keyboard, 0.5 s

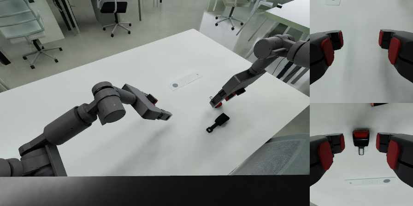R 408 713 579, -10 97 21, -89 0 -45, 93. L 37 683 497, 43 79 42, 60 9 -79, 106. Base. Head 0 52. Camera 764, 0 79 62, 100 0 0

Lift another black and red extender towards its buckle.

R> a3 f26 w4 x9
